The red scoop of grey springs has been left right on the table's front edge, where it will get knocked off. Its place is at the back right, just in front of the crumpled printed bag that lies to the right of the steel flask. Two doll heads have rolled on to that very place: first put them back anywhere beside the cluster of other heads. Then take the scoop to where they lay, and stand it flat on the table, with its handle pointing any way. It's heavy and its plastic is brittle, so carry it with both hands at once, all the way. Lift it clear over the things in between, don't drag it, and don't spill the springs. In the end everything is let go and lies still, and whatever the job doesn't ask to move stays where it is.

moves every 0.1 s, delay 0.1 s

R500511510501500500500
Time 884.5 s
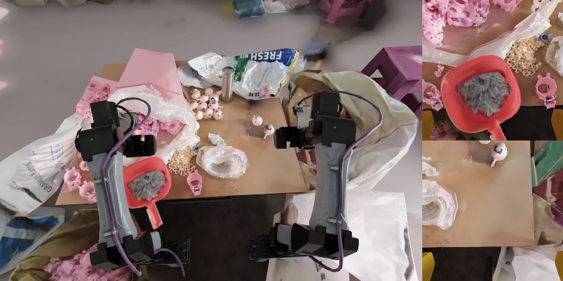C557 R566661349497588547600502503093 L438660344499588548600499503093

R500521519502501500500
R500531529504501500500
R500530535507502499500
R499527540509502499500
R499515534509502499500
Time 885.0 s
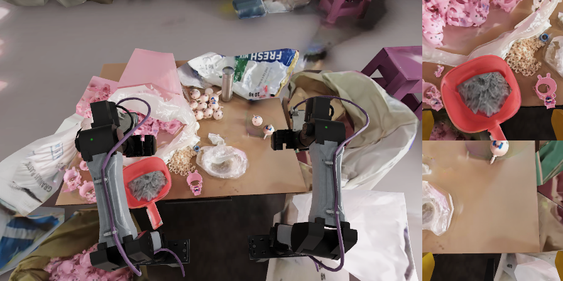C557 R566672354496589545600503503093 L438660344499588548600499503093

R501516536509503499494
R501520537509503499494
R500528539509503499500
R499522533507502499500
R500520535508502499500
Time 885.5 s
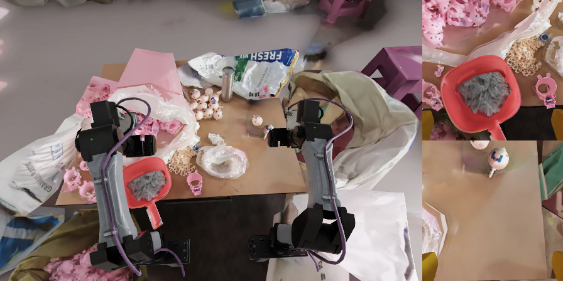C557 R566683364497587549600503501088 L438660344499588548600499503093

R500519538510503498500
R499527540509503498500
R499522533507502499500
R500521534508502499500
R500520536510503499500
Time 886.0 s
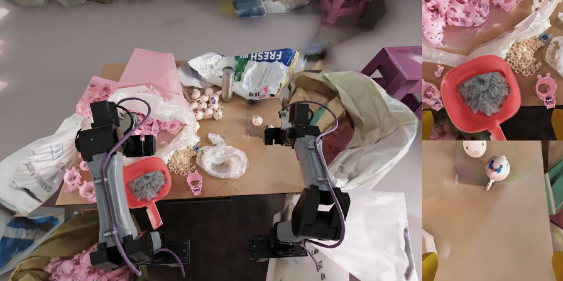C557 R566694374498585553600502500088 L438660344499588548600499503093

R500526540510503499500
R499522533508503499500
R499521534508503499494
R499519536509503499494
R499523537509502499500
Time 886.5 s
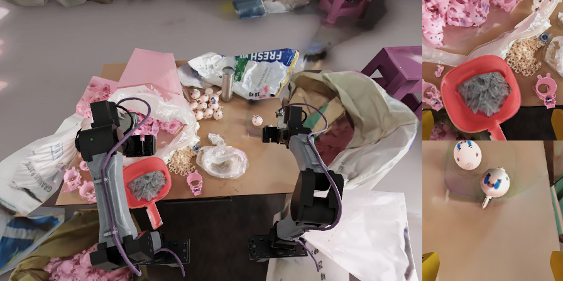C557 R567705384499582557600502498084 L438660344499588548600499503093

R499523531507502499500
R499518527507502499500
R498512525508502499500
R498510523507502499500
R498510519506502499500
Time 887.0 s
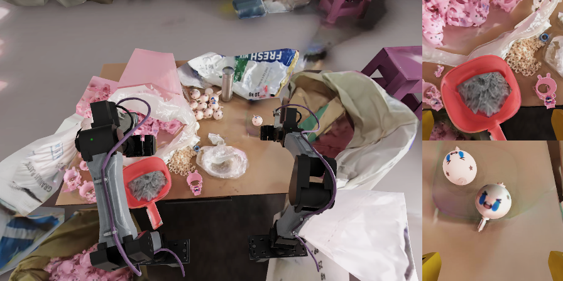C557 R567713393500579561600502497082 L438660344499588548600499503093

R498509516504502499500
R498507515504502499500
R498507514504501499500
R498506514504501499500
R499505514504501499500
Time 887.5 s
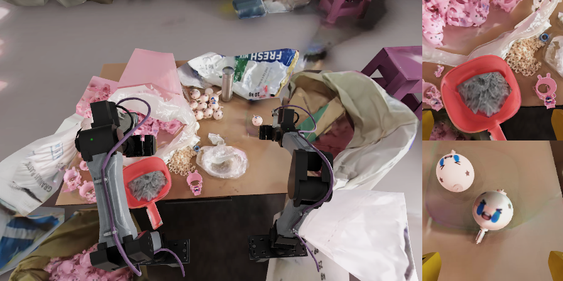C557 R567717397501578562600502496082 L438660344499588548600499503093

R498504513504501499500
R498501511504501499500
R498499510504501499500
R498498509504501499500
R498499508503501499500
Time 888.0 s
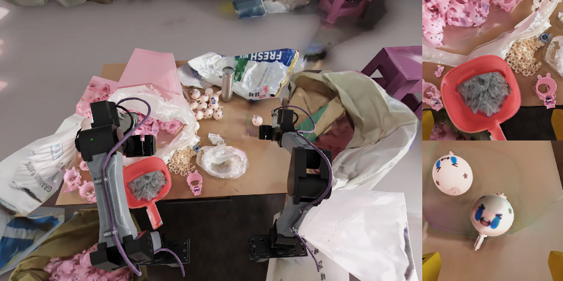C557 R568719398501578563600501496082 L438660344499588548600499503093

R498499507
R498500507
R498500506
R499499505
R500498503
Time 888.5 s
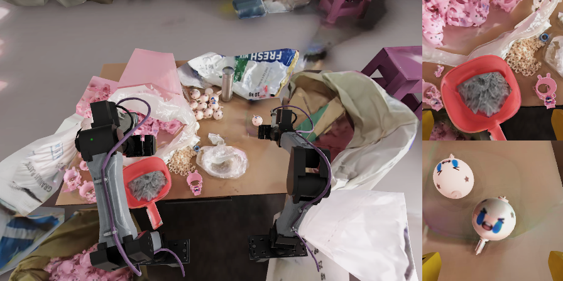C557 R567719399502577564600501496082 L438660344499588548600499503093

R501497502
R500498502
R500498501
hold
hold
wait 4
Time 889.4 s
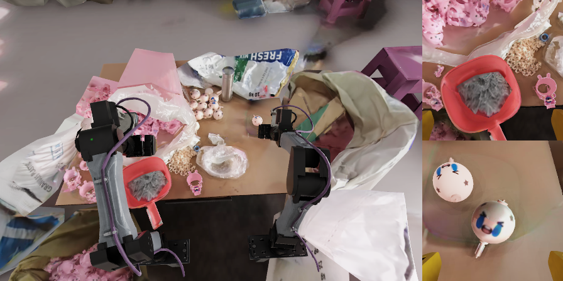C557 R567719400503576565600501495082 L438660344499588548600499503093

hold
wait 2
R500508505500500500495
R500515512500500500495
R500521517500500500493
R499521518500500500495
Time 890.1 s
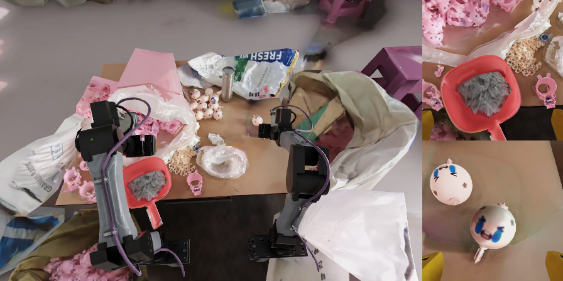C557 R567721402503576564600501495077 L438660344499588548600499503093

R499516517
R499510516
R499507514
R499506512
R499507510
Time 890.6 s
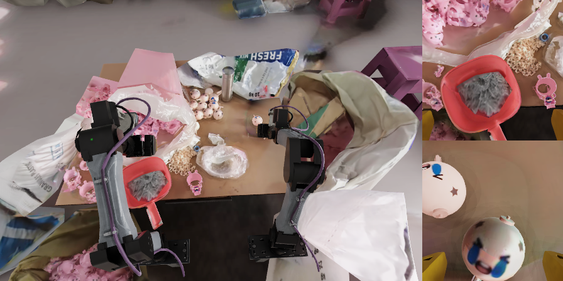C557 R567728407502577564600501496073 L438660344499588548600499503093

R500507509
R500507508
R500507508
R500505506
R500504504
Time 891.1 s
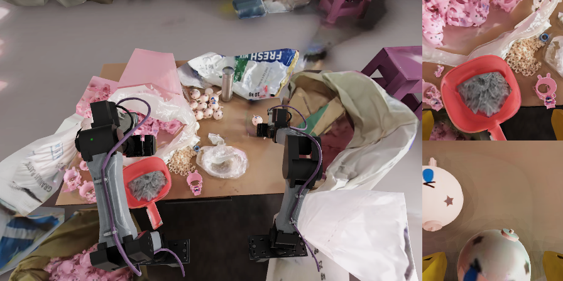C557 R567731410502577564600501496073 L438660344499588548600499503093

R500502502
R500501502
R500502502
R500502502
R500502501
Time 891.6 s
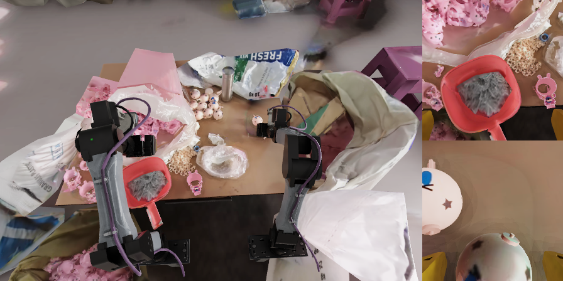C557 R567731411502576564600501496073 L438660344499588548600499503093

hold
hold
hold
hold
hold
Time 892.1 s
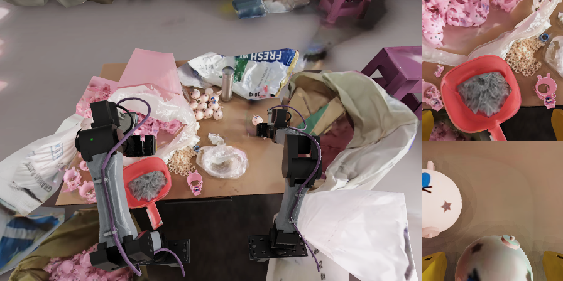C557 R567731411503576565600501495073 L438660344499588548600499503093

R500501499500500500460
R500501499500500500460
R500501499500500500460
R499501499500500500460
R500501499500500500460
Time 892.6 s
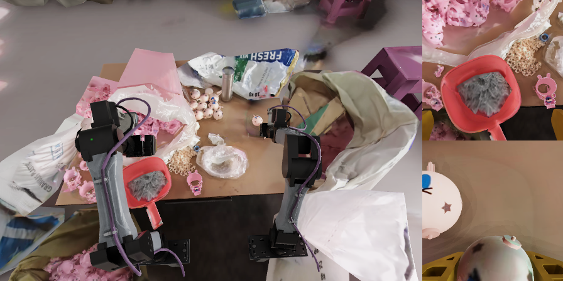C557 R567731411503576565600500495043 L438660344499588548600499503093

R499501499499500500460
R500488497499499500490
R500475497499498500490
R489459497499495500490
R477442497500493500490
R463443499501491501490
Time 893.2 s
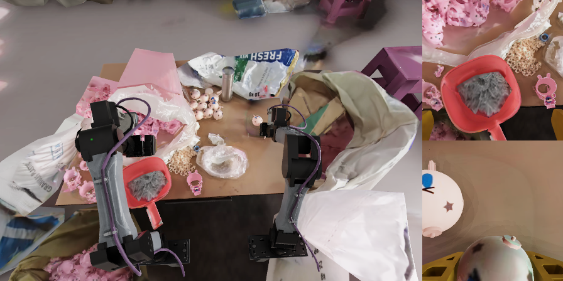C557 R567729411502577564600501496043 L438660344499588548600499503093

R454454500502491501490
R453472497500493500490
R456487494497495500490
R460489495497497500490
R462488500498498500490
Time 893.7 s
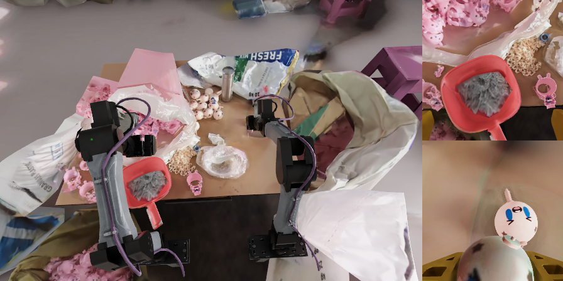C557 R547718413494575566600501508043 L438660344499588548600499503093

R462492501498498500490
R461499500497498499490
R461506498495498499490
R461507498495498499490
R462505499495498499490
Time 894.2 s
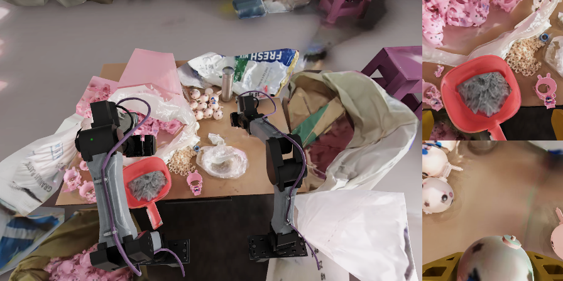C557 R529715416490573567599501514043 L438660344499588548600499503093

R463503500496498499490
R463504500496498498490
R463508500496498498490
R464511500496497498490
R473520501495499498490
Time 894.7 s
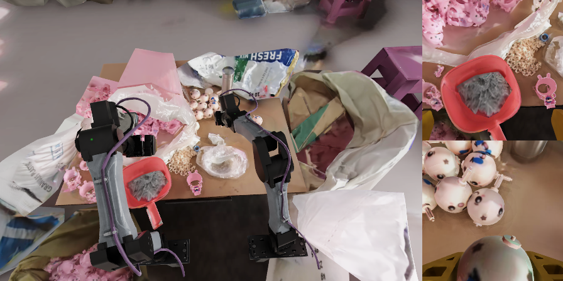C557 R510716419485573567598501520043 L438660344499588548600499503093

R483525502495500498490
R491527503496501497490
R496524503497501497490
R497515503
R497508505
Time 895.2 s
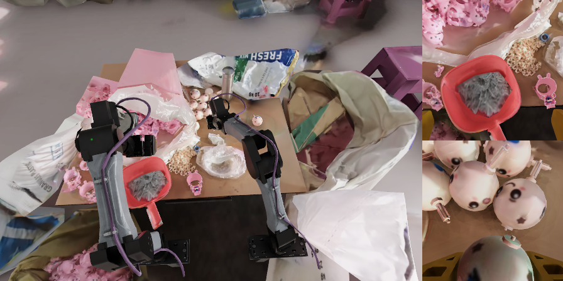C557 R503726420486576563598500522043 L438660344499588548600499503093

R498504507
R498503508
R499505507
R499505507
R499505507
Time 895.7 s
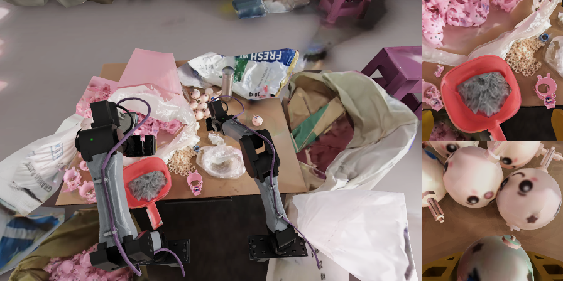C557 R502730420486577562598500522043 L438660344499588548600499503093

R500504507
R500501507
R500500506
R501500505
R501500504
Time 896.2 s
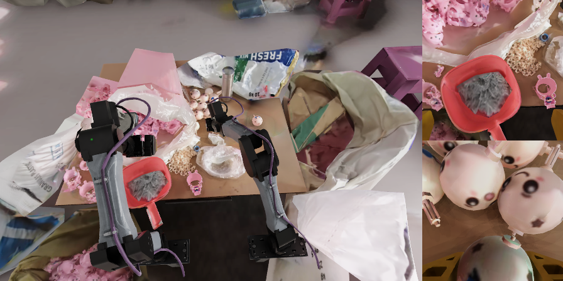C557 R501732421486576563598500522043 L438660344499588548600499503093

R501500504
R501500503
R502500502
R502500501
hold
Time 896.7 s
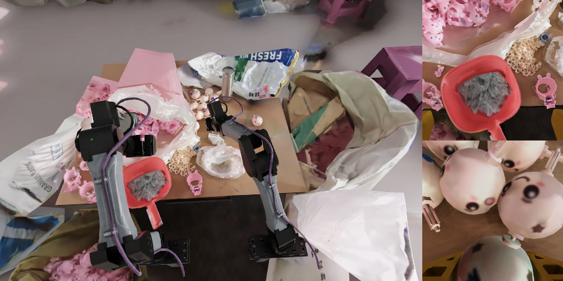C557 R501732422486576564598500522043 L438660344499588548600499503093

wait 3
R501500500499500500526
R501500500499500500526
R501500500499500500523
R501501498
R501501497
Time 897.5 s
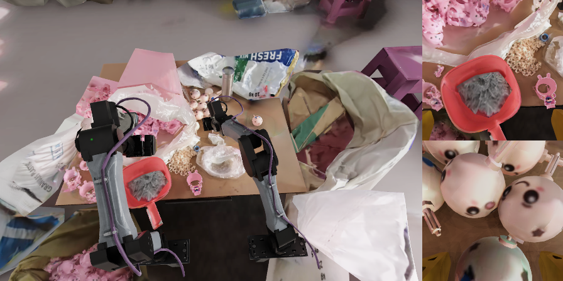C557 R501731422486575564598500522067 L438660344499588548600499503093

R500501497
R501489496
R502477494
R506458491
R510439490
R523436491502502502500
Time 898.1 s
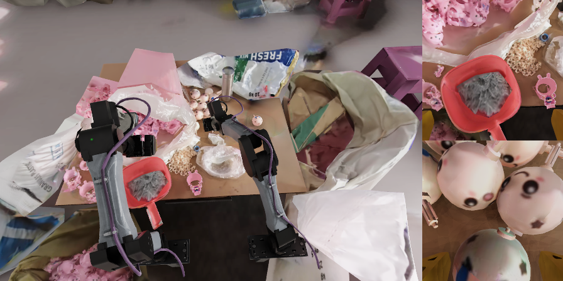C557 R502731420487578561598499522067 L438660344499588548600499503093

R534439494505503503500
R541452496504504503500
R547476493501504501506
R545490492500502501506
R541495490500500500500
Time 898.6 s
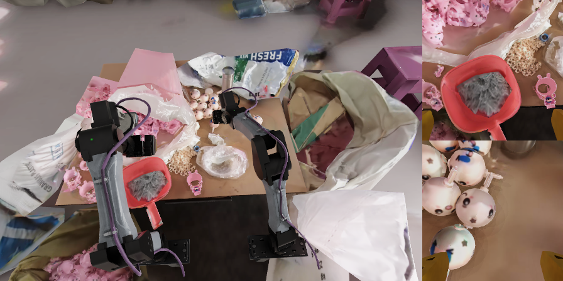C557 R516718420492577563599500513071 L438660344499588548600499503093

R539488494503499501500
R538478499506499502500
R536473501508499503500
R537473502509499503505
R535476501508498503505
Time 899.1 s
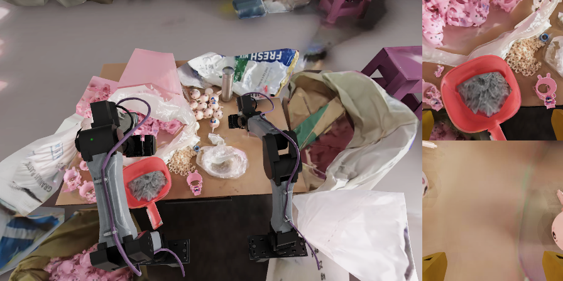C557 R535723416497580559600499506074 L438660344499588548600499503093

R530478500507498502500
R521478500507497502500
R515478500507496502500
R511477500507496502500
R511477501507496502500
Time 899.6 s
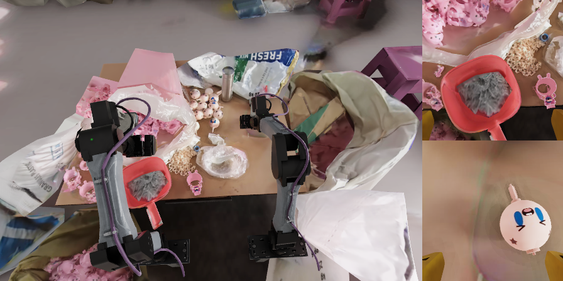C557 R548723415499580560600499502077 L438660344499588548600499503093

R510477501507496501500
R508477500507496501500
R506477500507496501500
R504477500507496502500
R505477500507496502500
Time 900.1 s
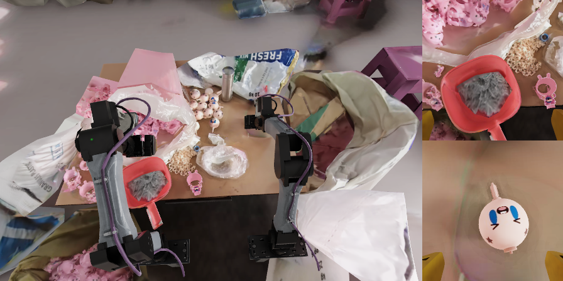C557 R553723415500580560600499501077 L438660344499588548600499503093

R505477500507496501500
R502477500507496501500
R499477501507496501500
R497477500507495501500
R497477500507495501500
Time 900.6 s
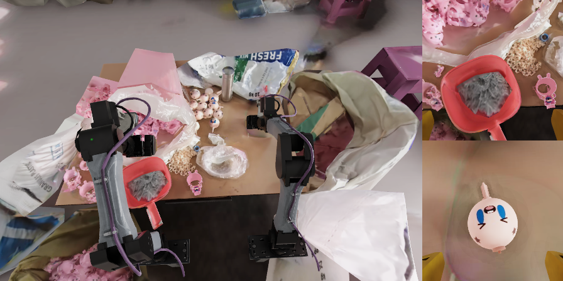C557 R555724415500580560600499500077 L438660344499588548600499503093

R497477500507495501500
R497476501507496501500
R498477502506497501500
R498484503505498501500
R499495501
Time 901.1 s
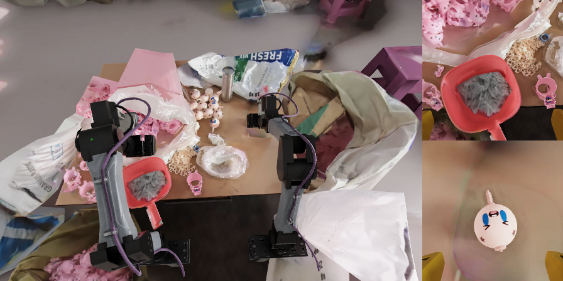C557 R555718415498577564600500503077 L438660344499588548600499503093

R500503499
R500506498
R500504499
R500504499
R500504499
R500504499
R500504499
R500504499
R500504499
R500504499
R500504499
R500503499
R500503499
R500503499
R500503499
R500503499
R500511505
R500519510
R500527515499500500495
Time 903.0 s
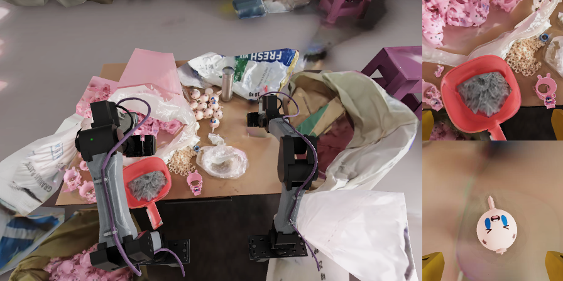C557 R554718416497576565600500504077 L438660344499588548600499503093

R500525519501500500495
R500514523504500500500
R500502525506500500500
R500496526507500500500
R500497523507500500500
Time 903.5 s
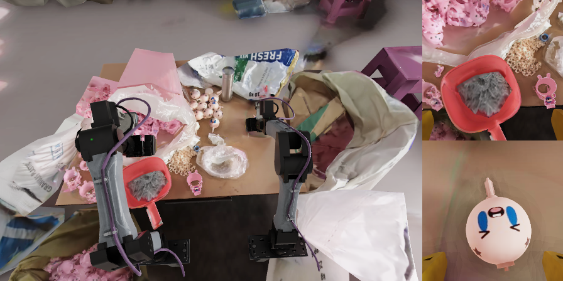C557 R554730418497579561600501504073 L438660344499588548600499503093

R501499520506500500500
R501501517505500500500
R501501518504500500500
R501499518505500500500
R501498517505500500500
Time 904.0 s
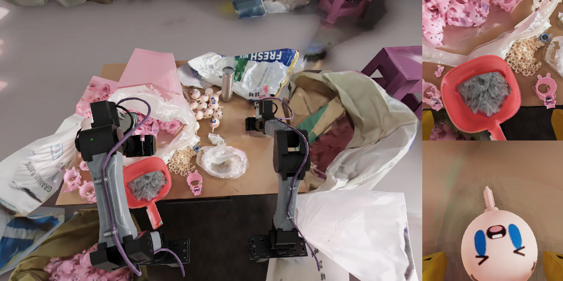C557 R554733420497579562600500504073 L438660344499588548600499503093

R501496514505500500500
R501495514504500500500
R501493513504500500500
R501493513504500500500
R501495511504500500500
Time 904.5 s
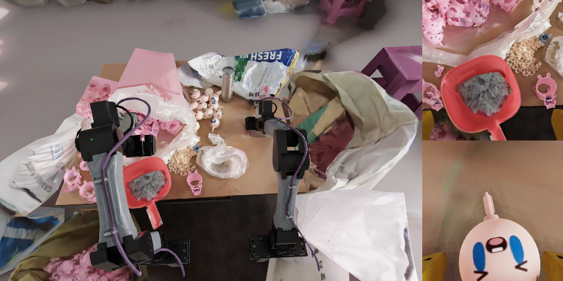C557 R554733422497578562600500504073 L438660344499588548600499503093

R501495510504500500500
R501495509503500500500
R501496507
R501497505
hold
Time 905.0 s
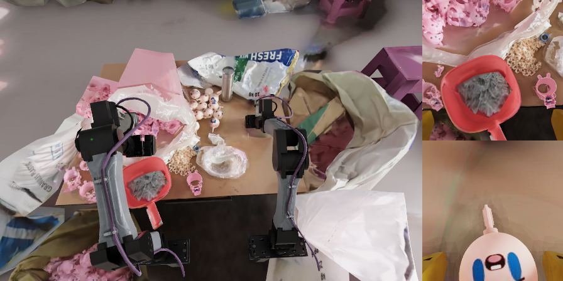C557 R554732424497576565600500504073 L438660344499588548600499503093

hold
hold
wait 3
R500501499500500500460
R500501499500500500460
R500501499500500500460
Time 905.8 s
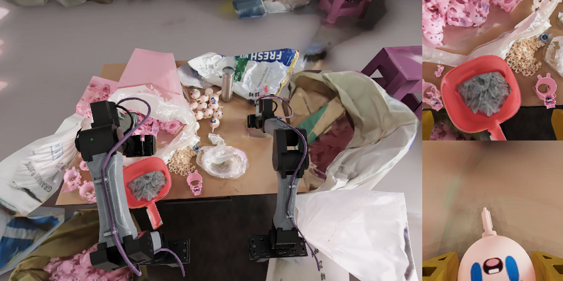C557 R555732425497576565600500504050 L438660344499588548600499503093

R500501499500500500460
R500501499500500500460
R500501499500500500460
R500487498500495500490
R499473497499491500490
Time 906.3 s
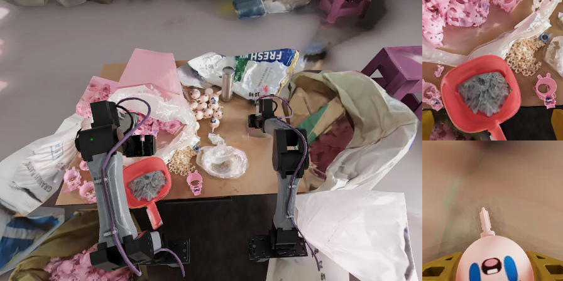C557 R555732425497576565600500504045 L438660344499588548600499503093

R489459496499484500490
R479444496500478500490
R463447497501476501490
R453454495501476501490
R448465494500478501490
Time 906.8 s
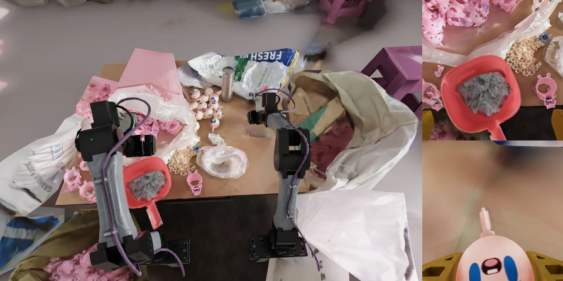C557 R552724427487576564598500521045 L438660344499588548600499503093

R440477492498478501490
R437485493498478501490
R440496493497479501490
R458507491495484501490
R467523490493489500490
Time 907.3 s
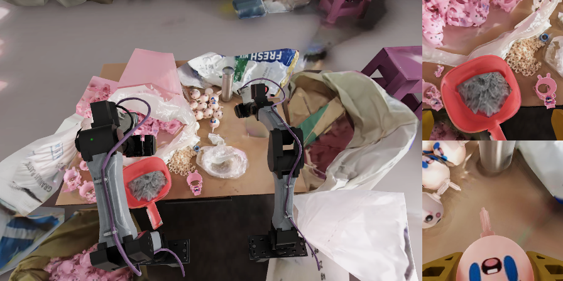C557 R533715430471572563590498543045 L438660344499588548600499503093

R474528492493492500490
R474527496495493500490
R472522497496493501490
R475511498498494501490
R480505500500495501490
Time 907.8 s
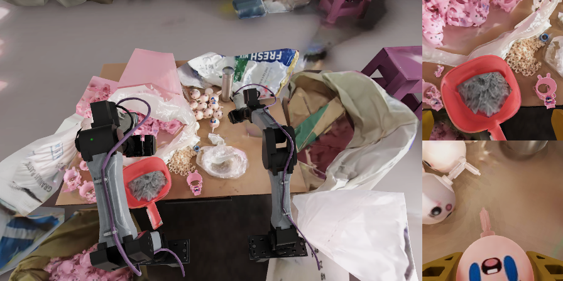C557 R527727429468577556587500549045 L438660344499588548600499503093

R484502501501496502490
R486504502501496502490
R486505502501497502490
R486506501500497502490
R486504501501497502490
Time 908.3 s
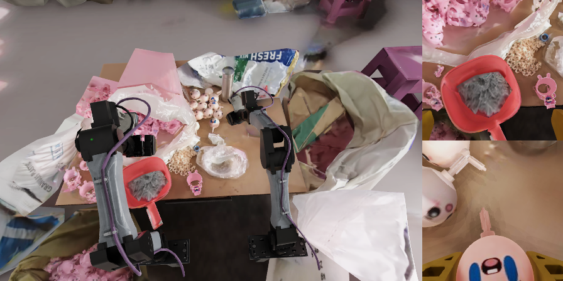C557 R525730430467577555586501550045 L438660344499588548600499503093

R485504502501497502490
R485502501501497502490
R486500500500497501490
R486499499500497501490
R486499498500497501490
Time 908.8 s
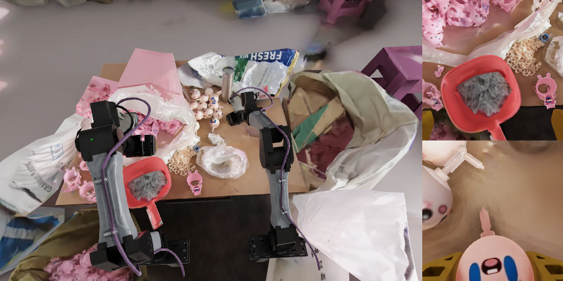C557 R525732431467576556586500550045 L438660344499588548600499503093

R487499497500497501490
R487499497499497501490
R488499498500497501490
R492500498
R497501498
